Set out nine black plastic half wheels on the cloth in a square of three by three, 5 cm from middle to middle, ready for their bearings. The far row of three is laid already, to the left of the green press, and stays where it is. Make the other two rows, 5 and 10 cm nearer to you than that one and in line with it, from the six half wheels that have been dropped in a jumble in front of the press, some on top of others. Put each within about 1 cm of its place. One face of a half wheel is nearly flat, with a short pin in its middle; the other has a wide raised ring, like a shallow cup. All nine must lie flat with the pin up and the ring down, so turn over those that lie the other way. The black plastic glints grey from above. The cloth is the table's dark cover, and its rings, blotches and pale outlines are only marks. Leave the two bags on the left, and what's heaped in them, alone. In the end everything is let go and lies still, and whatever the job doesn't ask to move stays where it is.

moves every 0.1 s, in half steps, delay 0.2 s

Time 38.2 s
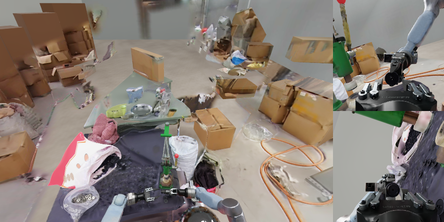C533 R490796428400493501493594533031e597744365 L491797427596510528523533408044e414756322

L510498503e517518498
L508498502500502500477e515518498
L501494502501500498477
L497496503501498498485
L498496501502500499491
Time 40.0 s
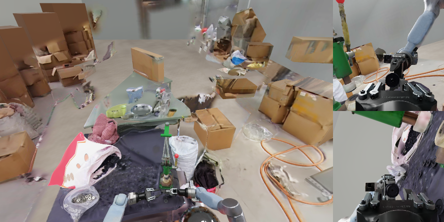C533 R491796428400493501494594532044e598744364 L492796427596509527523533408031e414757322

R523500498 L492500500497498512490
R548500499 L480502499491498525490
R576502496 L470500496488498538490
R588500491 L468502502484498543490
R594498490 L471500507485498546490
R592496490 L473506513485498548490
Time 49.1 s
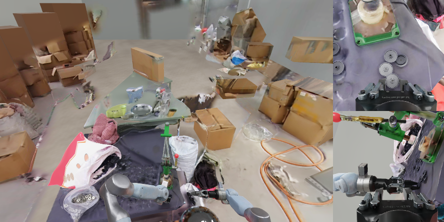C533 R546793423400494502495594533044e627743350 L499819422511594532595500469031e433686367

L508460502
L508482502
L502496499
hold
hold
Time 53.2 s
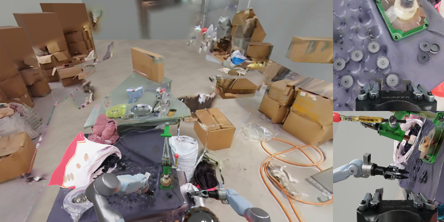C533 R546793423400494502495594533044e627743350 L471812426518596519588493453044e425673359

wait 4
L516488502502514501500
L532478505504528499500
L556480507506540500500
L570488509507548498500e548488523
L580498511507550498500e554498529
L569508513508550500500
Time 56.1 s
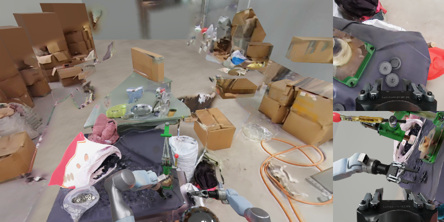C533 R546793423400494502495594533044e627743350 L497817429532594511537499407044e441679369

L502514501
L504508501e494514500
L504506501e492512500
L502502501501498498477
L500500500500500500477
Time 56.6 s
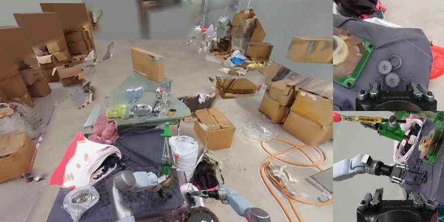C533 R546793423400494502495594532044e627743350 L498821429532594512537499407041e441682370

L501500498500500500485
L502500499500500500491
L502500499500500500491
L502500499500500500491
L502488499
L501476498
L499456502
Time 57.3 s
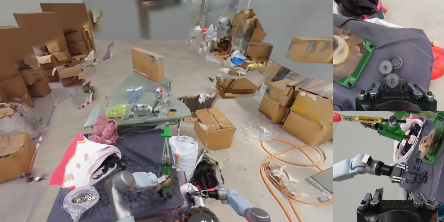C533 R546793423400494502495594532044e627743350 L498820429532594512537499407031e440681369

L499444504
L499462504
L499486502
hold
hold
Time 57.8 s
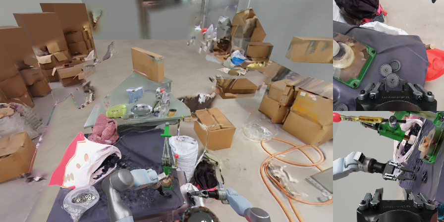C533 R546793423400494502495594532044e627743350 L498812429532594512537499407031e439676367

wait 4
L474490505
L449482511
L413480528
L395484534
L382496536e445520475
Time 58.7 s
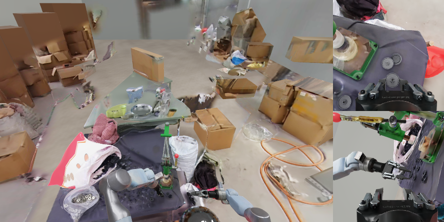C533 R546793423400494502495594532044e627743350 L489810430532594510536498407031e434676365

L384502537504500499490e444530476
L404516532
L416526527
L441538517
L459544512
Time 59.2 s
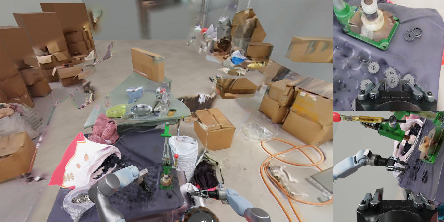C533 R546793423400494502495594532044e627743350 L463811437533594512536499407031e425681361

L484538504e493532502
L495528503e494526500
L503516505
L499512504
L499506504
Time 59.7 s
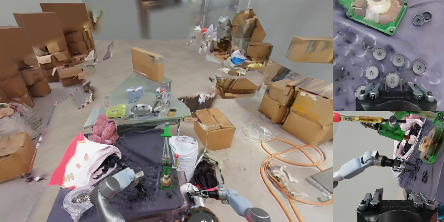C533 R546793423400494502495594532044e627743350 L458820438533594512537499407031e424688362

L501504504
L503502505502500501515
L503500505502500501515
L504500501502500501511
hold
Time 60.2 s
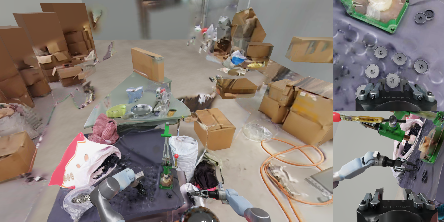C533 R546793423400494502495594532044e627743350 L458821438532594513537500407043e424689362

hold
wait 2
L499486502
L499472502
L499458502
L498452499
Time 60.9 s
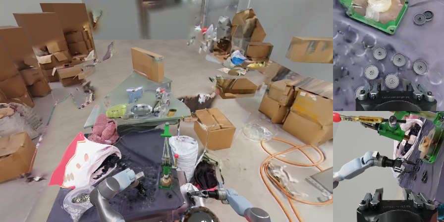C533 R546793423400494502495594532044e627743350 L458818438532594513537500407044e424687361

L498470499
L498490499
L497502495
L496502499
hold
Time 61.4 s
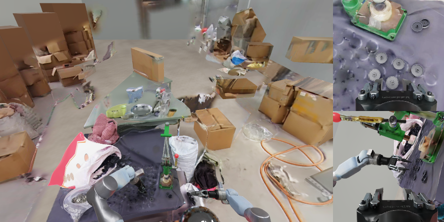C533 R546793423400494502495594532044e627743350 L458812438532594513537501407044e423682360

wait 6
L521490498499512504500
L543478495499522510500
L579472501500532516500
L599478496499538520500
L610488493499542520500e575486535
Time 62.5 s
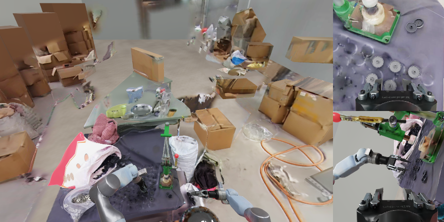C533 R546793423400494502495594532044e627743350 L465809438526596508524502403044e430680363

L606494492499540520500e575496531
L612502493499540518500
L610508493499542518500
L591516494500536516500
L576524496500530515500e557538520
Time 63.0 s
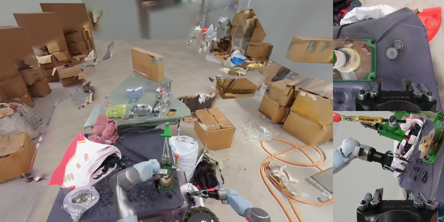C533 R546793423400494502495594532044e627743350 L492808436508600501486502401044e450679371

L546528498499520510500e525546515
L536528497499512504500
L515516500499506502500
L507506498
hold
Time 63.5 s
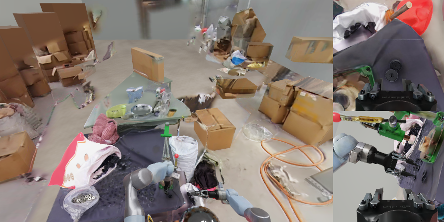C533 R546793423400494502495594532044e627743350 L502814435499600500469499405044e461685375

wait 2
L502512501
L501522502
L500526500
L502524501e483536502
L502518501e479536502
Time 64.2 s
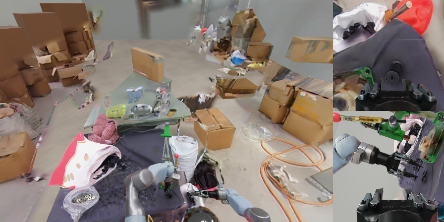C533 R546793423400494502495594532044e627743350 L502817436499600499469499405044e461687376

L509514496
L506508500
L502506501
L501502502500500500477e490514499
L502500501500500500477e490512499
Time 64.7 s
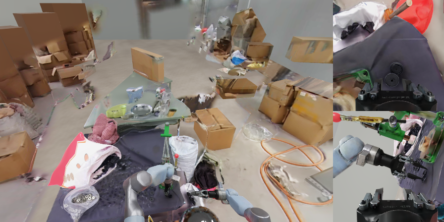C533 R546793423400494502495594532044e627743350 L502821435499600499469499405044e459692376

L504500499501498498485
L504500499500500500491
L502500499500500500491
L502500499500500500491
L502488501
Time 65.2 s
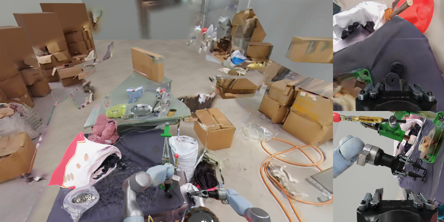C533 R546793423400494502495594532044e627743350 L502821436499600500469499405031e458693376

L502474501
L499454502
L499442502e471478492
L501462502e476492496
L508488502
hold
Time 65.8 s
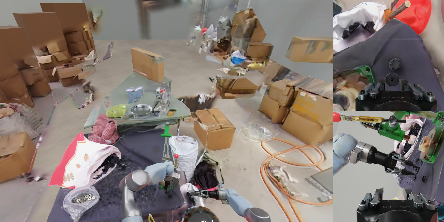C533 R546793423400494502495594532044e627742349 L502812436499600500469499405031e455690375

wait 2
R487504503504502486500 L476492496502496501490
R472510505507502473500 L453486491501492502490
R455498506512502464500 L420484489503488505490
R440502506514502456500 L405486484503484505490e421486472
R437498503517500455500 L393492481503482505490e416492467
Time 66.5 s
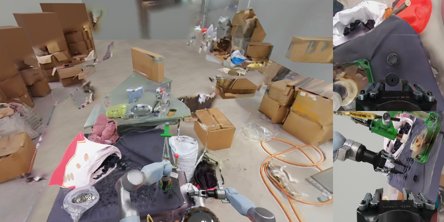C533 R542798425401514505515592536044e632737348 L494810434498600501474500403031e447687372

R435500503517500455500e520442512 L404494480503484503490
R437504502515500454500e507444521 L404496480503486503490
R438510498515500452500 L398498480503484505490
R438512500515500452500 L395504482503482505490
R436512499513500452500 L397506482503484505490
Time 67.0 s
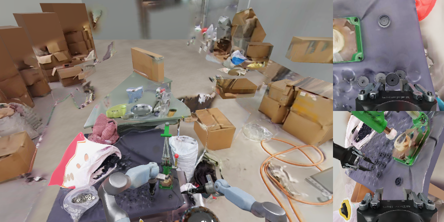C533 R529802429418556514555570546044e636724351 L467809429494600503489502401031e430685365

R439512502513500452500e448458560 L409512483503486505490
R439516502515500452500e431452570 L425518486503486503490
R446522506516500448500 L453522491501490502490
R449528503514502450500 L469524492501494502490
R460528503514502458500 L486514496
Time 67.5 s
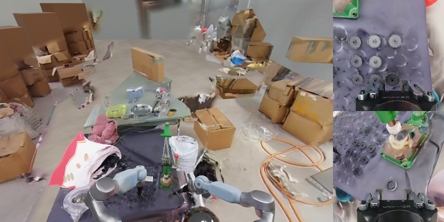C533 R515808431453585525581530551044e623716364 L447813426490599504502504400031e419685358

R472530505512502464500e402468548 L493506496
R490526506507502473500e423458537
R499516510508500479500
R508510510503502488500
R499504502 Le507492504
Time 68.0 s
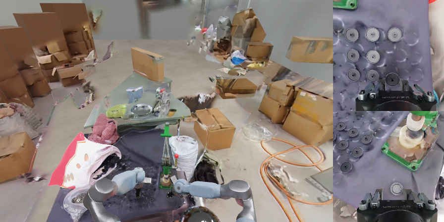C533 R509814431480592534586500551044e603712375 L445814426490599505503505400031e418686357

R505500505 Le507492504
L501496502
L503498503
hold
hold
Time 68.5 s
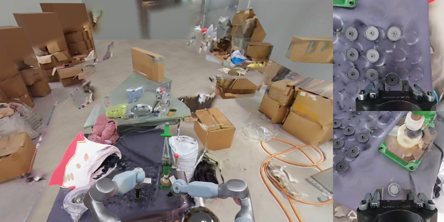C533 R508814432481592533586499551044e601711375 L445815425489599504503505400031e419685358

hold
hold
hold
R501510502 L498510501
R505520505 L498520499
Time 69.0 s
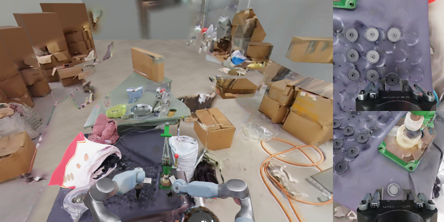C533 R509814432481592533586499551044e600711376 L445815425490599505503505400031e419686358

R503526503 L499526496
R502524501e486488505 L501524496
R498518499e486478506 L501518498
R503510505 L501514498
R501506502 L502510499
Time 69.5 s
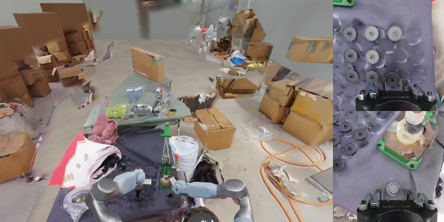C533 R509819432481592533586499551044e599711376 L445819426489599505503505400031e420687359

R500506500 L502508499e512494508
R498504499501500502477e493488502 L502504499500500500514e511494507
R498504499499500502477e495488503 L496500501499500502514
R502502499501500498484 L498500499500500500511
R499502498500500500491
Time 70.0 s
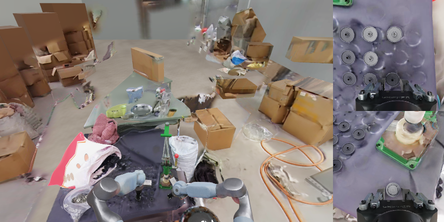C533 R509820433481592534586500550032e598709377 L445820426490599505503505400041e421687360

R497502497499500502491
R499502498500500500491
hold
R501488498 L498488499
R501476498 L498474499
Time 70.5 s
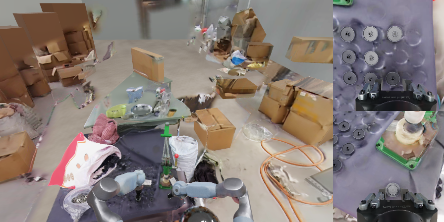C533 R509820433481592534586499550032e598708377 L445820426490599505503505400044e421686359

R499454502 L499458502
R498440506 L499450502
R496458507 L498468501
R497484503e498482501 L498488501
Re498488501 L497500497
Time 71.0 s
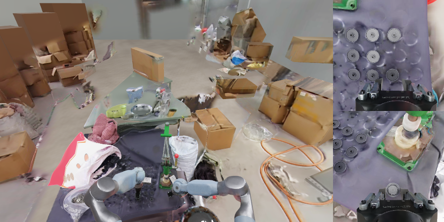C533 R509812432481592534586499550032e599704377 L446812426490599505503505400044e420683358

R499496504
R499496504
R499496504
R499496504
hold
hold
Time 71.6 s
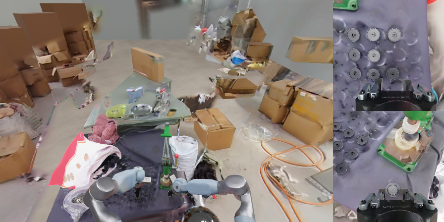C533 R509811432481592534586499550032e601702376 L445812426490599505503505400044e418682356

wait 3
R498494499494500513490 L506490500501500488500
R496486499490500528490 L513480499505500474500
R500480500487504540490 L527472501509498459500
R488480492482504549490e570514471 L543470501511500451500
R485480494482504551490e562520471 L548472501512500449500
R490484499484504550490 L552478500510500449500
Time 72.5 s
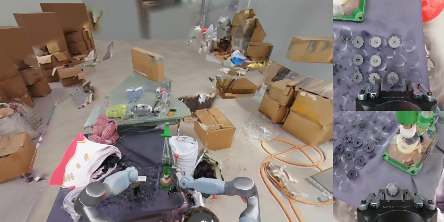C533 R506807431455586525582530548032e610705372 L449807425516598510505509401044e409685348

R488488497482504551490 L549484495510498449500
R486488496482504551490 L546484500510498449500e464554459
R485488500482506551490 L544486500510498449500e474558468
R485490500482506551490 L546488500510498449500
R485492500482504551490 L544492500509498451500
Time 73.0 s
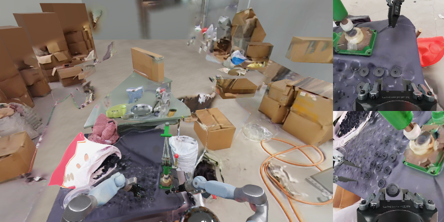C533 R500801430419557514558572539032e620716366 L463801425559578519511515402044e399695337

R485494502482504551490 L541492501509498451500
R483496502480504549490 L539494500509498451500
R484498500480504549490 L544498500509500451500
R485500500484506543490 L546500500509500451500e519596505
R487506501484506537490 L543502501509498451500e525612501
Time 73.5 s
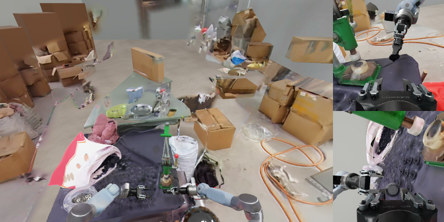C533 R494796428401514509516596524032e615733363 L476796425588540525519518403044e400711336

R493504502489502526490 L536502506508496457500
R497506503493502517490 L532504505508498463500
R502504507498502508490 L520498510507496473500e533606472
R502506501 L509502511503494480500
Re500490506 L502498509501496488500
